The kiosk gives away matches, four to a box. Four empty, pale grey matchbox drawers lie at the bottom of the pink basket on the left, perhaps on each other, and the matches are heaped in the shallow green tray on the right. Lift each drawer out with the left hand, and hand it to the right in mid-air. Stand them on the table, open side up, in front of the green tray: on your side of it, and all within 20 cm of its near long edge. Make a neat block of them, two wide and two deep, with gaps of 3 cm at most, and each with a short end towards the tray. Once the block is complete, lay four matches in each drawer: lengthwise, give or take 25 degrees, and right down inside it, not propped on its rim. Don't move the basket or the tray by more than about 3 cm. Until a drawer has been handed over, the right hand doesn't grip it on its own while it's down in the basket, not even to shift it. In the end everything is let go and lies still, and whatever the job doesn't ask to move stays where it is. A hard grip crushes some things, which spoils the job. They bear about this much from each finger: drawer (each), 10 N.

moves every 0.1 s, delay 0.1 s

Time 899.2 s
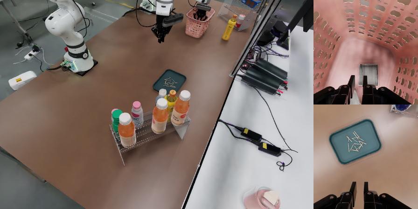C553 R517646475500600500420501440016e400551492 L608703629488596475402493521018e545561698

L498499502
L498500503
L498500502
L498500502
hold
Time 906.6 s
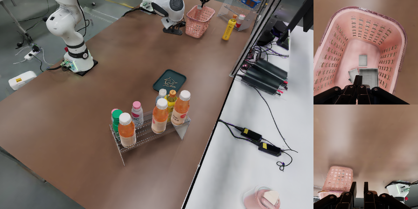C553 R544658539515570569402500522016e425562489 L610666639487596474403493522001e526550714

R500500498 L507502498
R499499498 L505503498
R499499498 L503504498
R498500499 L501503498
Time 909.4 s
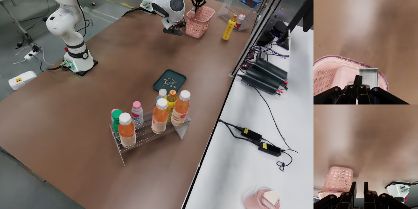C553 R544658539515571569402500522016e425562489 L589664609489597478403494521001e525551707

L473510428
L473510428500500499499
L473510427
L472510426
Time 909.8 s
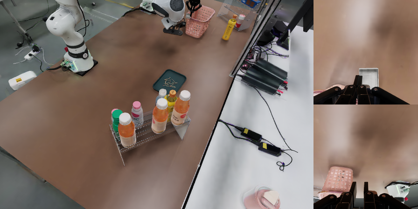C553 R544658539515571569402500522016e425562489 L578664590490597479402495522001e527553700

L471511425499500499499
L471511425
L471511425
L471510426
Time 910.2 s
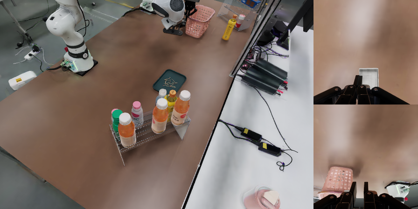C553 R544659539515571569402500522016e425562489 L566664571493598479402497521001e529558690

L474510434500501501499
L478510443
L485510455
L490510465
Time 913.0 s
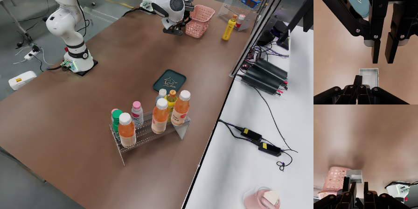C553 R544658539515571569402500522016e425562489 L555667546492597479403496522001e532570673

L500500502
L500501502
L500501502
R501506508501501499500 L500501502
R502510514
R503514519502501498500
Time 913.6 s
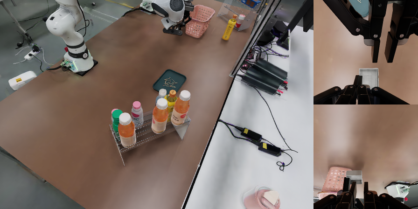C553 R544659539515571569402499522016e425562489 L555667547492598480403496522001e532569674

R504512519502501498500
R507512519503501498500
R509511517503501498500
R511511515503501498500
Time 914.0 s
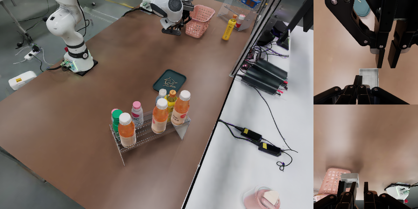C553 R542662542515572568402500522016e425562490 L555667547492598480403496522001e532569674

R511510514503501498500
R511511514503501498500
R512511515504501498500
R512512515504501498500
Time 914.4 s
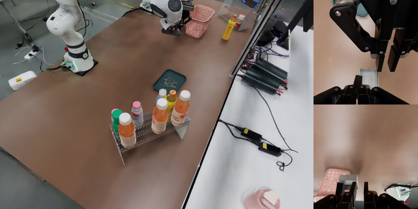C553 R542663544515572568402500522016e426563490 L555667547492598480403496522001e532569674

R512512515504501498500
R512510513503501498500
R512508512503501498500
R511506511503501498500
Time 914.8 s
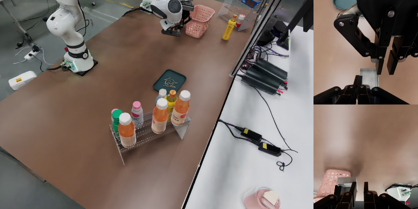C553 R543665545515572568403499522016e427563490 L555667547492598480403496522001e532569674

R511505510503501498500
R511504509503501498500
R511504509503501498500
R510504508503500498500
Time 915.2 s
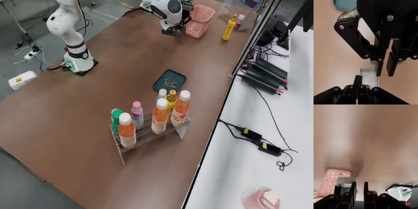C553 R543666546516571568403499523016e428564490 L555667547492598479403497522001e532569674

R509503506502499498500
R507501503
R506499501
R503498501
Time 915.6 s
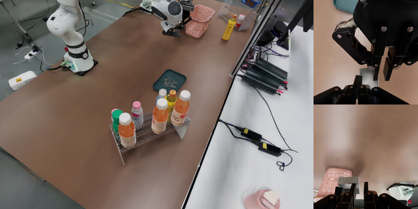C553 R545667548517570570403500523016e429565490 L555667547492598479403497522001e532569674

R501498500
R499498500
R498499500
R497499500
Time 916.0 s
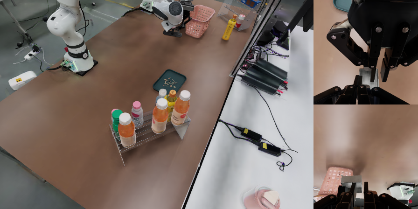C553 R546667548517569570403501523016e430565490 L555667547492598479403497522001e532569674

R497499500
R497500500
R497500499
R497500499
R497500499
R497500499
R497500499
R497500499
R497500499
R497500499
R498500499500500500484
R498499499500500500484
R498499499500500500485
R499499499
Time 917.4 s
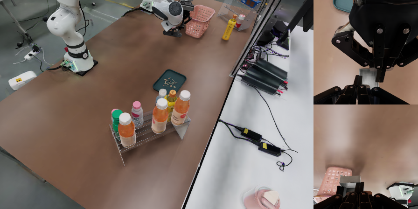C553 R546667548517569570403501522001e430565490 L555667547492598479403497522001e532569674

R499498499
R499498499
R499498499
R500499499
R500499499
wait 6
L500500500500500500517
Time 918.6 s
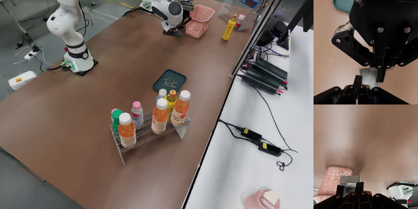C553 R545667548517569570403501523001e430565490 L555667547492598479403497522001e532569674

L500500500500500500517
L500500500500500500517
hold
hold
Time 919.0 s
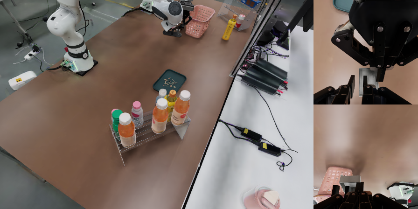C553 R546667548517569570403501523001e430565490 L555667547492598479403497522018e532569674

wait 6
L501488504
L502476508
L507473529
L511473551
R496500483 L518482571
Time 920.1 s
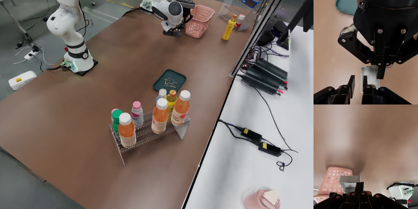C553 R546667548517569570403501523001e430565490 L556663548493597478403498522018e532567677

R492501465499499500499 L524490584500500502500
R482507446496491500499 L529497587498499502500
R473512434493484499499 L533502584496499502500
R465519430490476499499 L534505581495499501500
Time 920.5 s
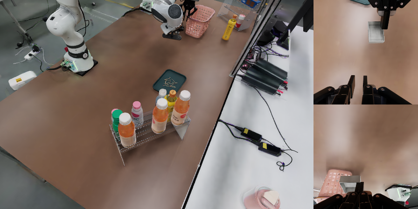C553 R543668538515570570402502519001e429565488 L566660568491597478403496523018e530558689

R462524432488471500499 L534506577495500501500
R461526436489468500499 L534505574495500501500
R465526438490466501499 L534504572495500501500
R469527438493465501499 L534503571495500501500
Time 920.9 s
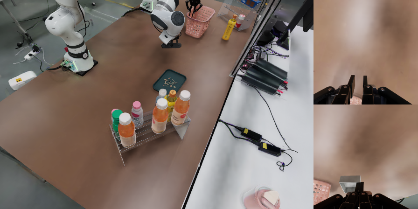C553 R529674518496577564401504489001e428565483 L580663590489596474403495523018e527553701

R473530436495465502499 L534503570494499501500
R475534434497465503499 L533503569494499501500
R476537433499465505499 L533502568494500501500
R476538432501465506499 L533502567495500502500
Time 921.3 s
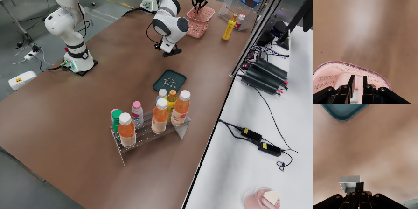C553 R516680500473579555411502454001e430568478 L594665611487594469403494523018e525551708

R476537431503465507499 L532502566495500502500
R479540435504468507499 L531501564495500503500
R482542440505471507499 L530501563494501503500
R489546453503478506499 L525500555495501503500
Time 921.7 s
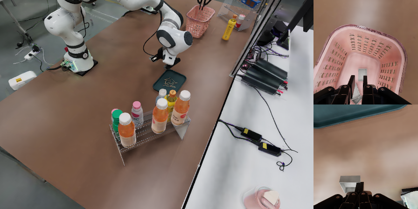C553 R505689482452575546432501426001e437576472 L607668632487593465403495523018e526550713

R495549464502484506499 L522499548495501503500
R501547476500490504499 L515499533496501503500
R504544482498493503499 L510499522496501503500
R506531486497496502499 L505498509497501502500
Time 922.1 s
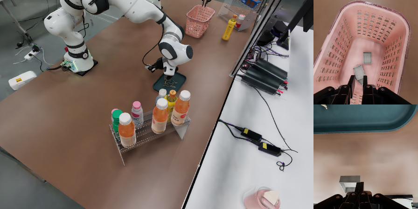C553 R500701474443570542444503417001e443585468 L616668648485591462403494523018e528550716

R507521487496497501499 L502498501498501502500
R508514487496497500499 L500498496
R508511487496497500499 L499498495
R507510487496497500499 L499498495
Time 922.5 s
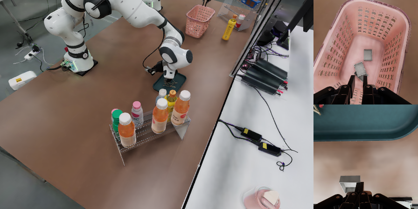C553 R500704474441569542444503417001e445588467 L617668650485591462403494523018e528550716

R506511488495497500499 L499498495
R505510491496498501499 L500498495
R504509495 L502499497
R503506498 L502500498
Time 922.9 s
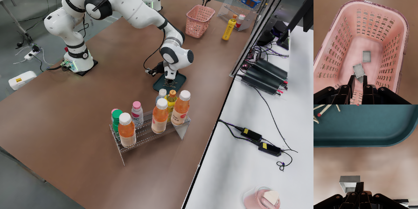C553 R501706471441571539447501415001e446590467 L616668649484591461403493524018e529550716

R501503499 L502501500
R500499500
R499496500
R498495501
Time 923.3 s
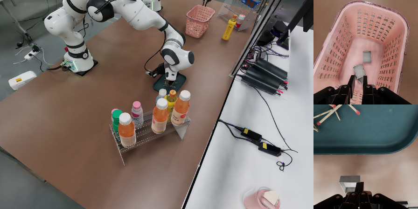C553 R502708471440571538447501415001e447592467 L617668649483590461403493524018e529551716

R498496501
R498497501
R498497501
R498498501
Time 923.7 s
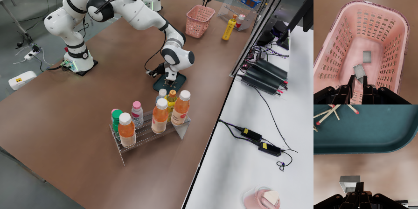C553 R502708471440571538446500416001e447592467 L617668649483590461403493524018e530551716

R498498501
R499498500
R499498500
R499498500
R499498500
R498498501
R498499501
R498500501
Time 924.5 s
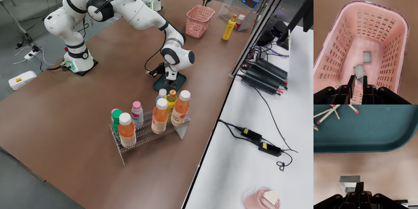C553 R502707470440571538446500416001e447591467 L617668649483590461403493524018e530551716

R498500501
R498501501
R498505501500500498499 L497513494
R499510500500500497499 L495526488
R501510500499500496499 L495529488
R502511499499500496499 L495540486
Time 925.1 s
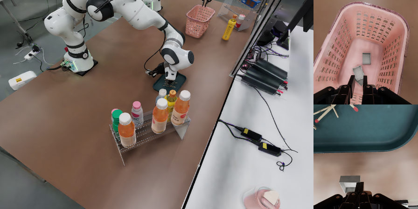C553 R502708471440571537446499416001e447591467 L616670647482590460403492524018e530551715

R502512498499500495499 L495546485
R502512498499500495499 L494551482
R502510498499500496499 L496541487
R501510497499499496499 L496542487
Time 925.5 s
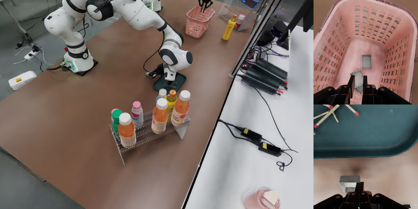C553 R502711471442573537446500416001e447591467 L614680642482590460403492524018e535553711

R502511497499499496499 L496542486
R502512497499499495499 L495543485
R502510497499499496499 L496538487
R502507496500499496499 L496535489
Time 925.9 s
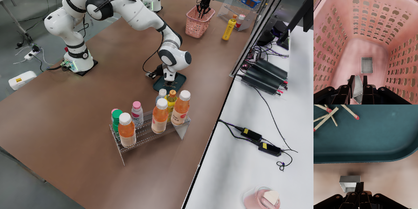C553 R502714471444574536446500416001e447590467 L612691638482590459403491524018e541556706

R502504496500499497499 L498531490
R502502496500499497499 L499527491
R502502496 L500524491
R502502496 L502521492
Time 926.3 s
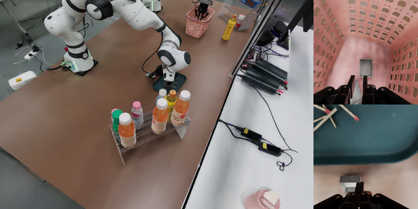C553 R502714471445575536446500416001e446590467 L610699635482590460403491524018e545559703

R502502497 L503519492
R501502498 L503517493
L503516493
L503516494
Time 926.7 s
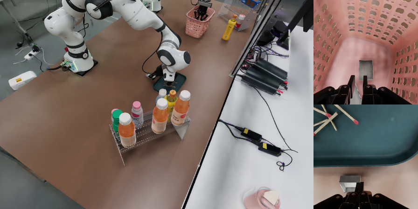C553 R502715471446576536446501416001e446589467 L609702634482590460403491524018e547560701

L503516494
L503514495
L503512496
L503509497
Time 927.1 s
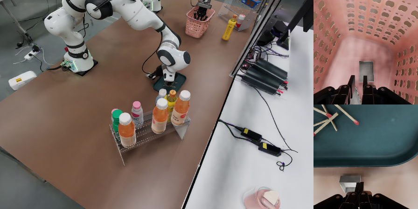C553 R502715471446576535447501416001e446589467 L609705633482590460403491524018e548561700

L503507497
L503506498
L502504499
L502502500
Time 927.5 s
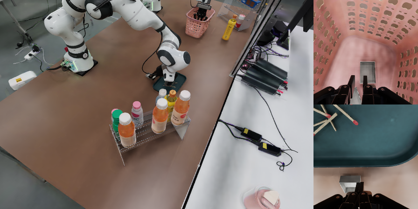C553 R502715470446576536446501416001e446589467 L609706632483590460403493524018e549562699

L501501501
L501500502
hold
hold
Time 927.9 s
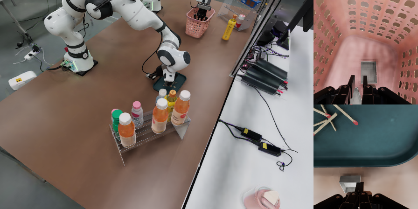C553 R502715470446576536446501416001e446589467 L610707632483590461403493524018e549563698

hold
hold
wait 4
R500500500500500500515 L498506497
R500500500500500500515 L497514493
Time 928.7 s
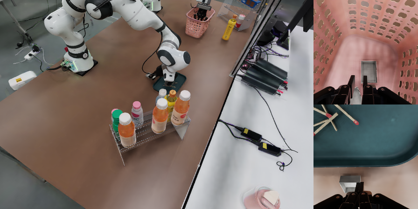C553 R502715471446576536446501416001e446589467 L610707632484590461403493524018e549563698

R505493496500500500515 L496518492
R510486493 L497521491
R514476491 L498520490
R515469490 L500517490
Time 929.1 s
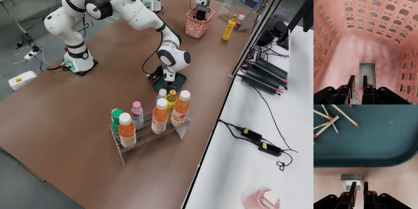C553 R503714470447577536446502416016e446589467 L608711631483590461403492524018e551564696

R512471492 L501513492
R509473495 L502508494
R506477497 L502504495
R504480498 L502501496
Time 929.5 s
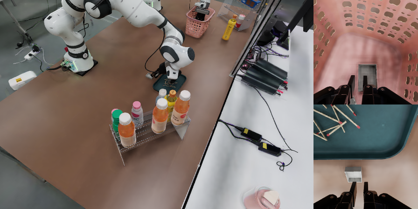C553 R507706467447577535446502416016e445588467 L608715629483590461403492524018e553567694

R503482499 L502500496
R503484499 L501501497
R502485499 L501501497
R502486499 L500501498
